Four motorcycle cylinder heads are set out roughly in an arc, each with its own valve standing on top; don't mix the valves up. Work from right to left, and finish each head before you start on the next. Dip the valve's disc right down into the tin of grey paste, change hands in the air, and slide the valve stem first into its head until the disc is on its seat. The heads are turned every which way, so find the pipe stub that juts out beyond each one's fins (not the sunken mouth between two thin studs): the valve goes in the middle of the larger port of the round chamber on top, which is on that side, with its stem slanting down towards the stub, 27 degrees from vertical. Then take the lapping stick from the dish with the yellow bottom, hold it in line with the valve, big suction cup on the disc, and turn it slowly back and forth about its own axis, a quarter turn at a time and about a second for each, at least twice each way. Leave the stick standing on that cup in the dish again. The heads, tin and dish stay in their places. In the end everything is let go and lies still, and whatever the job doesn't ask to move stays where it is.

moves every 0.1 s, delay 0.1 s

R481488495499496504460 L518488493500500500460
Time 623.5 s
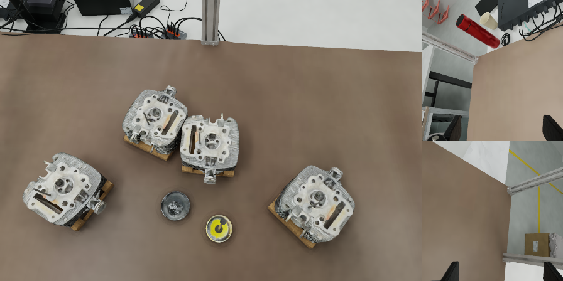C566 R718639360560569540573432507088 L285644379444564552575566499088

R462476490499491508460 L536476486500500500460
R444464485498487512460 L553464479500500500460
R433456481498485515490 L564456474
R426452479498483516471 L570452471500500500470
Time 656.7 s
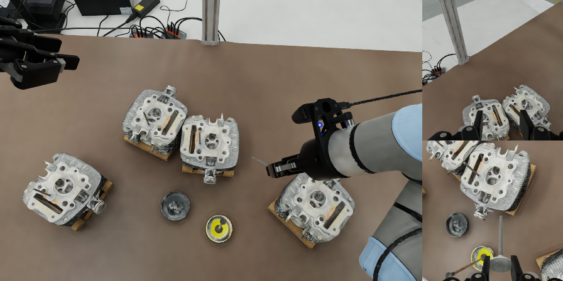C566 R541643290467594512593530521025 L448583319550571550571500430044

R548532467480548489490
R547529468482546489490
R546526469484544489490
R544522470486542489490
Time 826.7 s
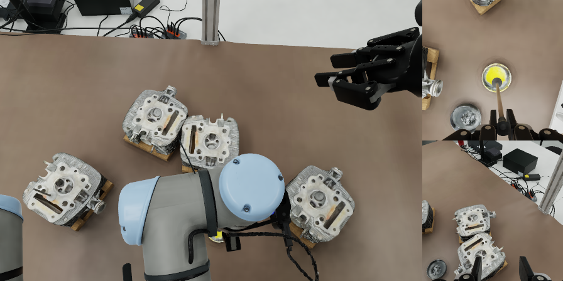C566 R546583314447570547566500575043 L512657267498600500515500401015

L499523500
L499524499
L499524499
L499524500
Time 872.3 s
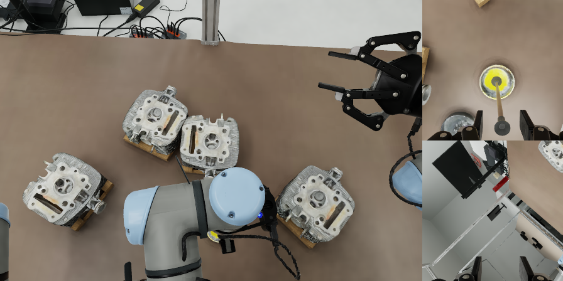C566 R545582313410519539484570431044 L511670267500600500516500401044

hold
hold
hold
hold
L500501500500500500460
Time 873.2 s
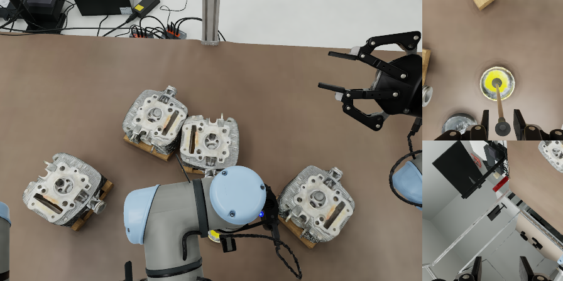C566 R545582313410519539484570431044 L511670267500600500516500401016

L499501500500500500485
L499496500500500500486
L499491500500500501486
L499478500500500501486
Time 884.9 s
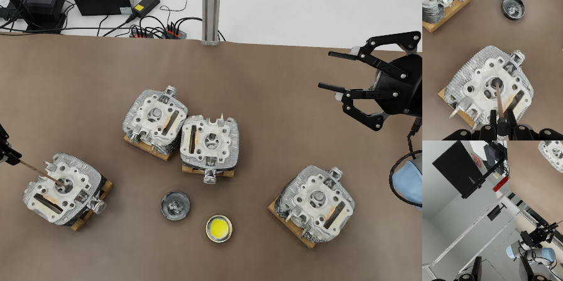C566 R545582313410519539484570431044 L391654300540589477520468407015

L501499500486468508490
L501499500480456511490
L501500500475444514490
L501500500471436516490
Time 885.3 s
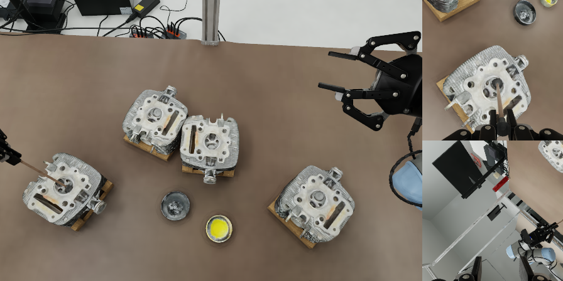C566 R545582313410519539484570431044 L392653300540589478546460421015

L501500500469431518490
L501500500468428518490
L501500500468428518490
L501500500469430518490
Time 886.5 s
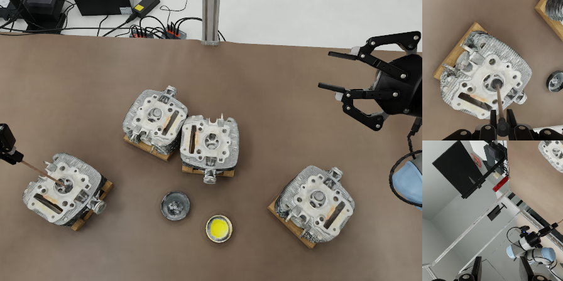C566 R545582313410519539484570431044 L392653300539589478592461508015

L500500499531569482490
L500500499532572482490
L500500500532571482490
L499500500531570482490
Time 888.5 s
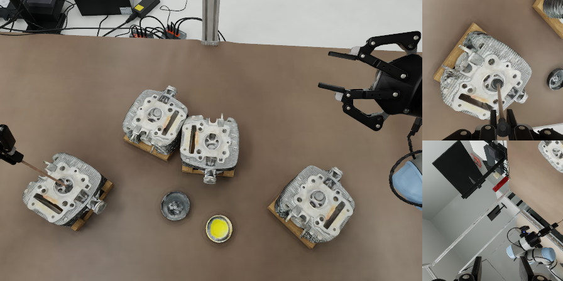C566 R545582313410519539484570431044 L392654300539589478591467525015

L501499500508518495490
L501499500517538490490
L500499500524554486490
L500500499528563484490
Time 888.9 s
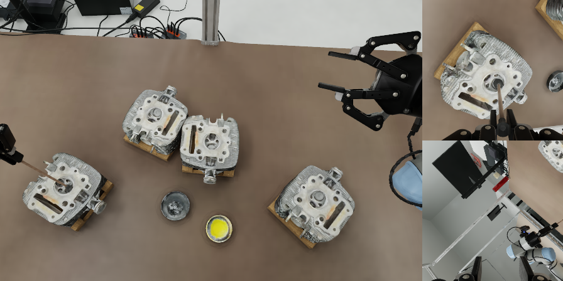C566 R545582313410519539484570431044 L392654300539589478592462508015

L500500500531569482490
L500500500532572482490
L500500500532571482490
L500500500531570482490
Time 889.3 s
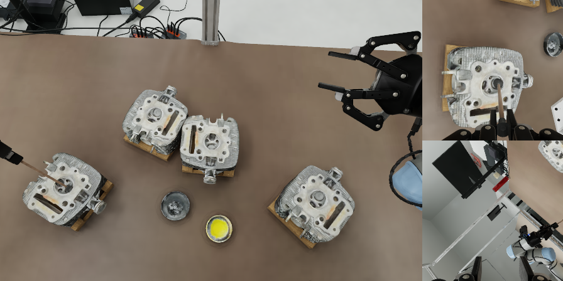C566 R545582313410519539484570431044 L392654300540589478572455448015

L500500500527562484490
L500500500524554486490
L500500500513530492490
L501499500503508498490
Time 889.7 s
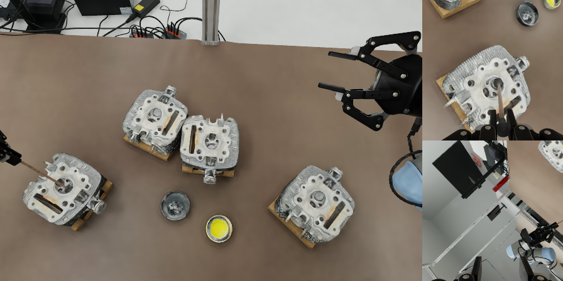C566 R545582313410519539484570431044 L392654300540589478531464412015

L501499500492481505490
L501499500483462510490
L501499500476446514490
L501499500472437516490
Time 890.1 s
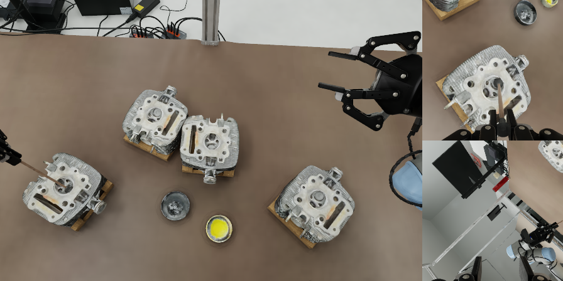C566 R545582313410519539484570431044 L392654300540589478547459422015

L502499500469431517490
L502499500468428518490
L502499500468429518490
L501499500469430518490
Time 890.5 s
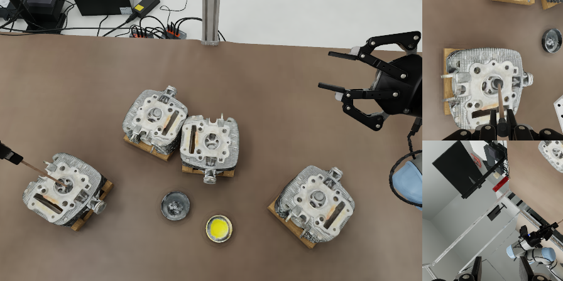C566 R545582313410519539484570431044 L392654300540589478585455472015

L501500500473439516490
L500500500476447514490
L500500500487471508490
L500500499496492502490
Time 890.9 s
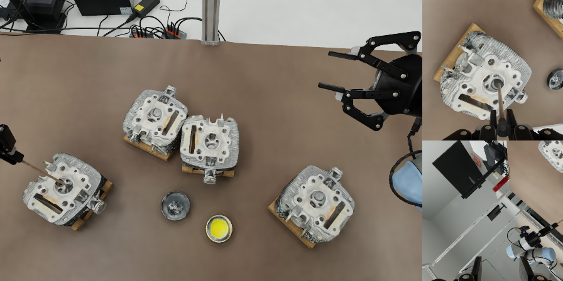C566 R545582313410519539484570431044 L392654300539589478591467525015

L500500499508518495490
L500500499517538490490
L500500499524554486490
L500500499528563484490
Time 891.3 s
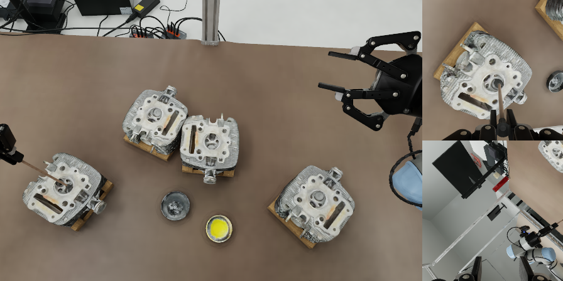C566 R545582313410519539484570431044 L392654300539589478592461508015

L500500499531569482490
L500500500532572482490
L499500500532571482490
L499500500531570482490
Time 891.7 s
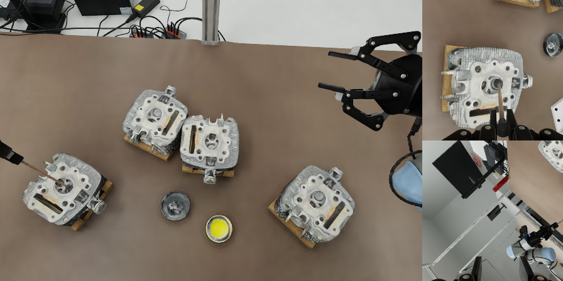C566 R545582313410519539484570431044 L392654300540589478572455448015

L499500500527562484490
L499500500524554486490
L500500500516537491490
L500500500510524494490
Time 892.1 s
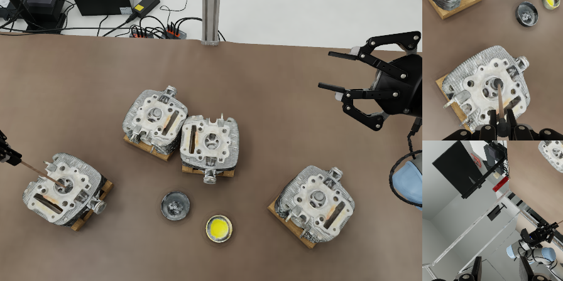C566 R545582313410519539484570431044 L392654300540589478530464412015

L500500500506513497490
L500500500503506498490
L501499500501503499490
hold
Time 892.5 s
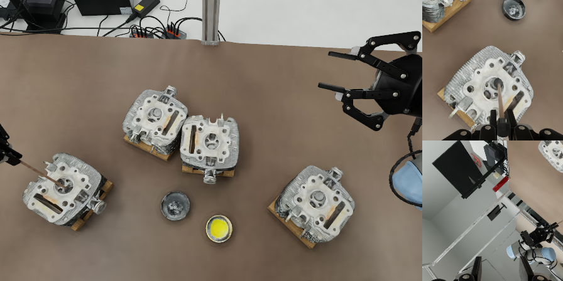C566 R545582313410519539484570431044 L392654300540589478520468408015

hold
hold
hold
hold
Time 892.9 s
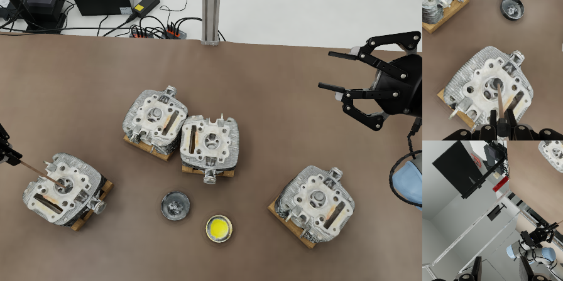C566 R545582313410519539484570431044 L392654300540589477519467407015

L498494502
L495489503
L490477507
L485465510
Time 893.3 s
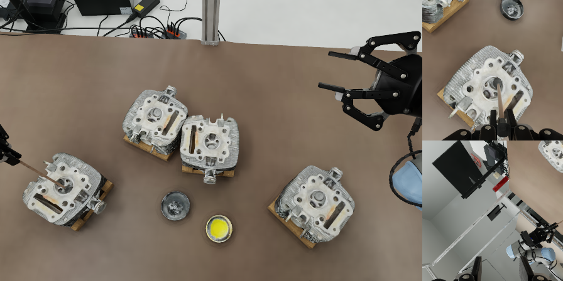C566 R545582313410519539484570431044 L391653300540589477519467407015

L504458504505501506490
L524454497509503512490
L543453490512505517490
L556453485515506521490
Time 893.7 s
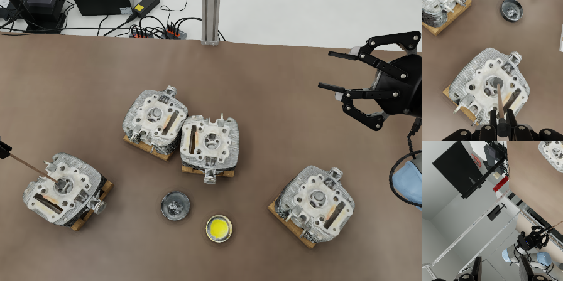C566 R545582313410519539484570431044 L393643301535592480519472406015

L562453482516507523490
L565452481516507524490
L567451480517507524490
L567451480517507524490
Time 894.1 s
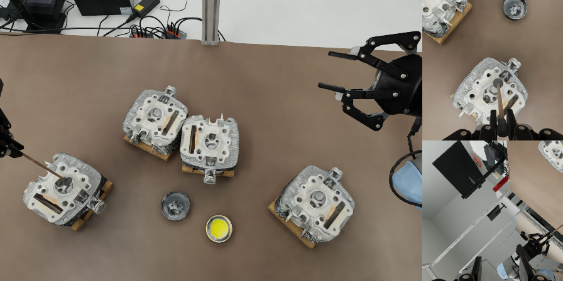C566 R545582313410519539484570431044 L408632297515598491517488402015

L551462484513505518490
L534473489509503512490
L519484493505502507490
L509491496503501503490
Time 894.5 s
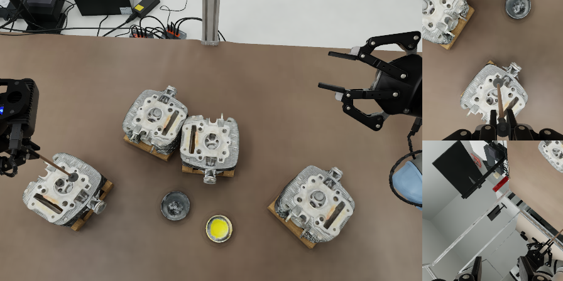C566 R545582313410519539484570431044 L420624293501600501514500401015

L504495498
L502497499
hold
hold
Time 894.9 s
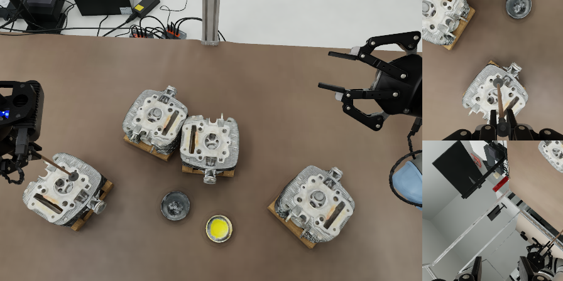C566 R545582313410519539484570431044 L421623293500600502513502401015

hold
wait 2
L508506502
L533519505499500501490
L570537507499500502490
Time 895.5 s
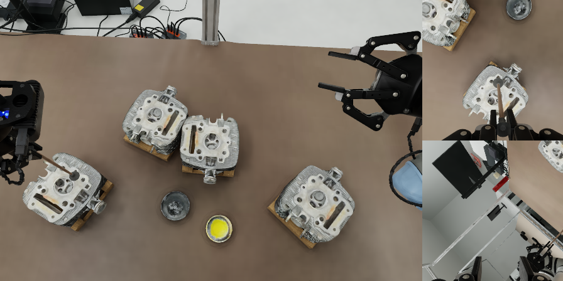C566 R545582313410519539484570431044 L422623293500600502514502401015

L616556502499500503490
L603549500
L635559486
L604544485
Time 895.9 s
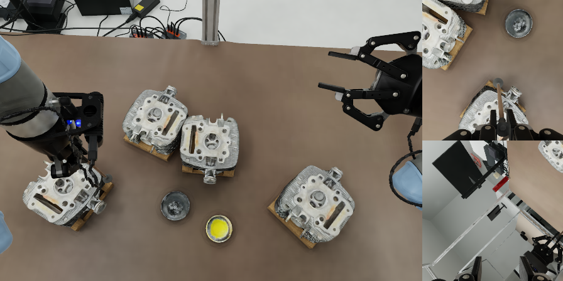C566 R545582313410519539484570431044 L445635294498600501514502401015

L633551467
L603538471
L629543452501500499490
L598531460
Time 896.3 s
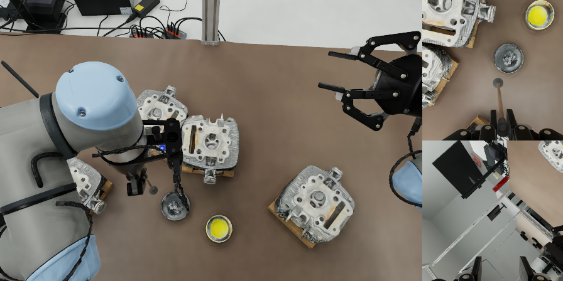C566 R545582313410519539484570431044 L473646288497600501514502401015

L615532444
L614528437500500498490
L591521447
L574515454
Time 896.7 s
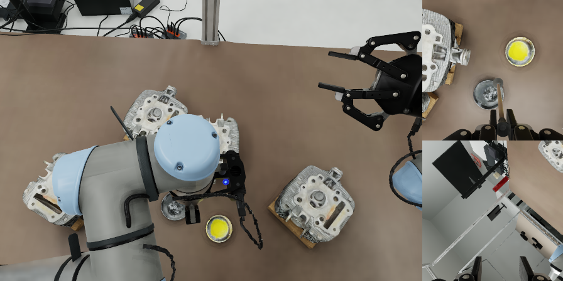C566 R545582313410519539484570431044 L500654275498600502514502401015

L547508469
L528504481
L516502490
L508501495
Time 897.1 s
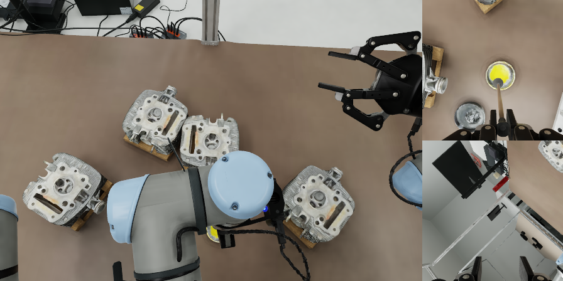C566 R545582313410519539484570431044 L511656268499600501514501401015

L504500497
L502500499
hold
hold
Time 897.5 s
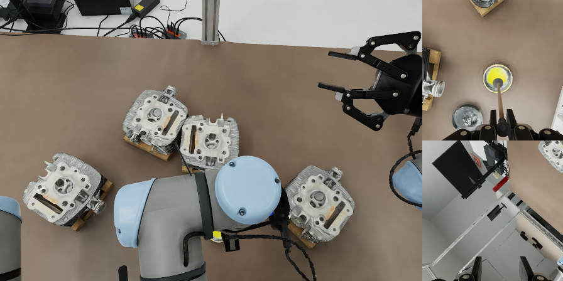C566 R545582313410519539484570431044 L512656267499600501514502401015

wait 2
L499505501
L499510501
L499515501
L498520500
L498522500
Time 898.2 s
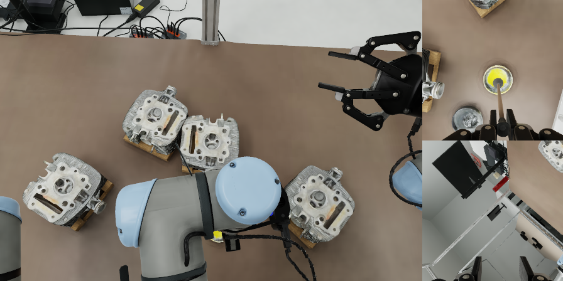C566 R545582313410519539484570431044 L512658267500600502514502401015

L498523499
L498524499
L498524500
L498524500
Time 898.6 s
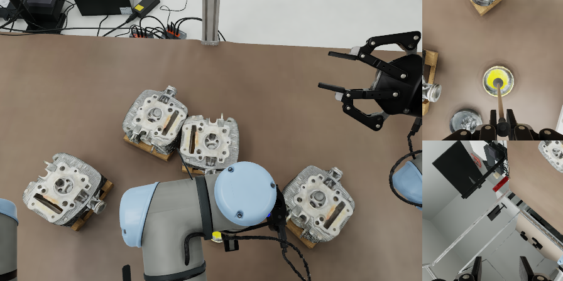C566 R545582313410519539484570431044 L512663267500600502514502401015

L499524500
L499522500
L499519499
L498515499
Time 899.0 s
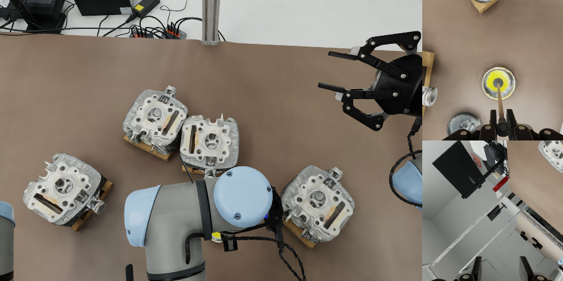C566 R545582313410519539484570431044 L512667267500600502514502401015

L498512499
L498509499
L498508499
L498506500500500500530
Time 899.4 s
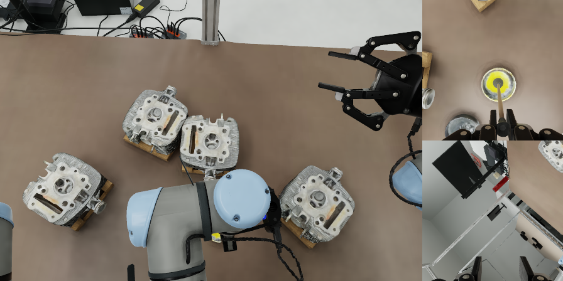C566 R545582313410519539484570431044 L512670267500600502514502401015

L498504500500500500530
L498503500500500501530
L498503500500500501530
L498503500500500501520
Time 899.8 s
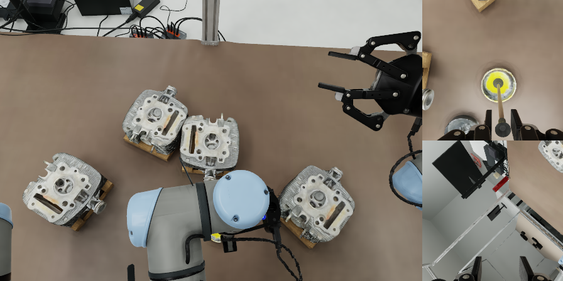C566 R545582313410519539484570431044 L512670267500600502514502401039

L498502499500500501505
L499491499
L499481499
L500458500
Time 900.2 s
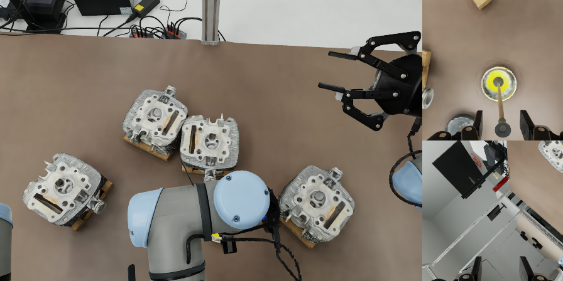C566 R545582313410519539484570431044 L511671267498600502514502401044

L502437500
L485432508
L467433515
L450438521
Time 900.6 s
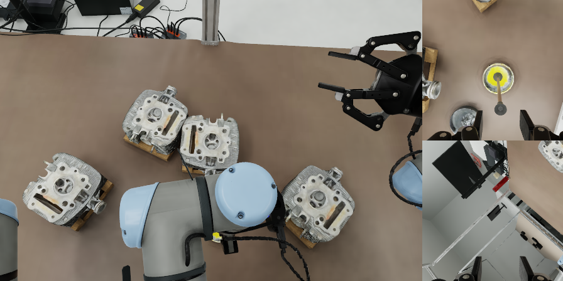C566 R545582313410519539484570431044 L509657267498600502513502401044

L438442525
L431446527
L445460521
L444460521
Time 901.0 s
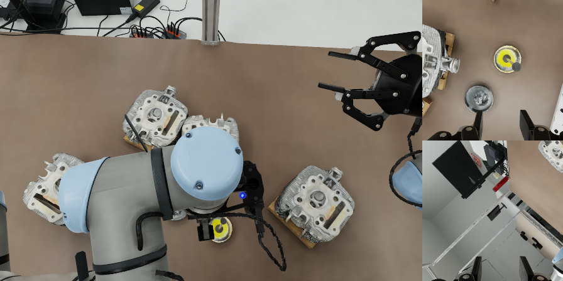C566 R545582313410519539484570431044 L495644274498600502513502401044

L443460522
L437456524
L432453527
L429451528
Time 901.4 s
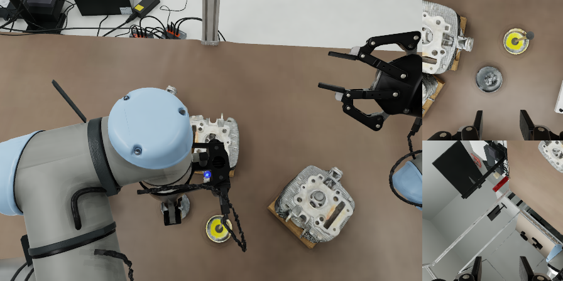C566 R545582313410519539484570431044 L481634279498600502513502401044

L428450528
L445461521
L444461521
L443460521
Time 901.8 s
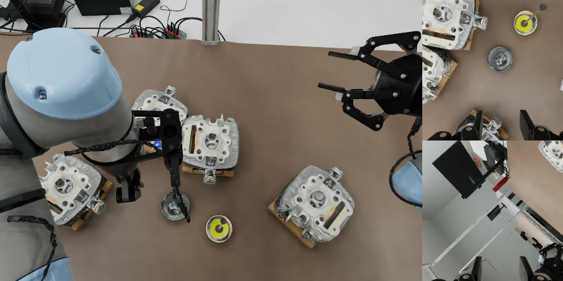C566 R545582313410519539484570431044 L466624285498600501513502401044

L437457524
L441459523
L447463520
L462473514
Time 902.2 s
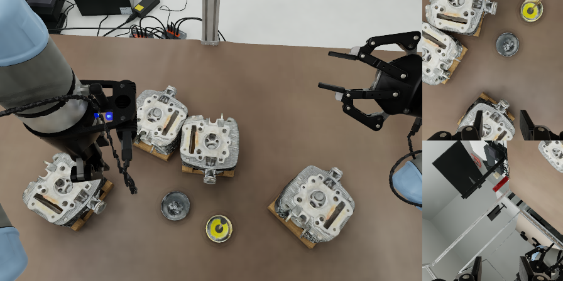C566 R545582313410519539484570431044 L452614291498600501513502401044

L476483509
L487490505
L493495502
L497497501
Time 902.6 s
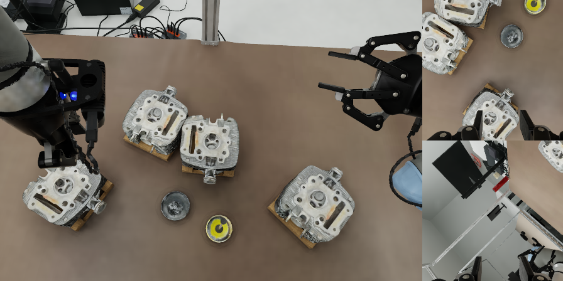C566 R545582313410519539484570431044 L446611293498600501513502401044

L498498500
hold
hold
hold
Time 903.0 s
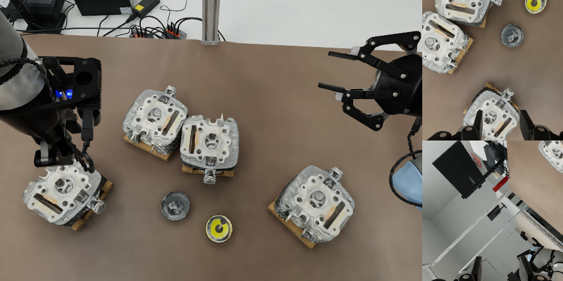C566 R545582313410519539484570431044 L446610293499600502514502401044

hold
hold
hold
hold
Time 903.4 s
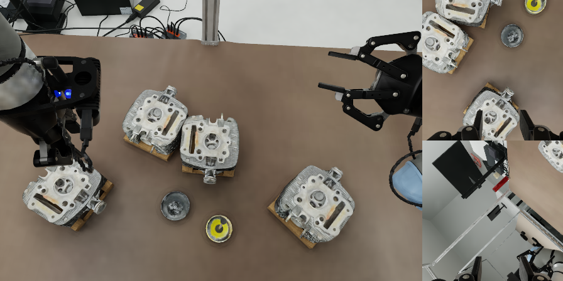C566 R545582313410519539484570431044 L446610293499600502514502401044

hold
hold
hold
hold
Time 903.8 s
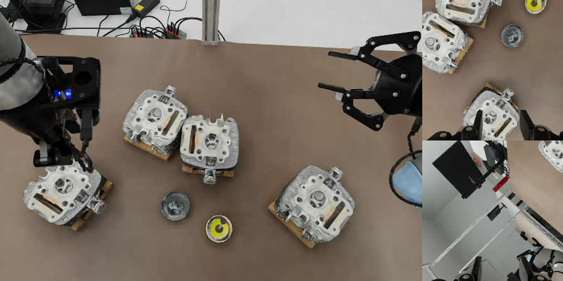C566 R545582313410519539484570431044 L446610293499600502514502401044

hold
hold
hold
hold
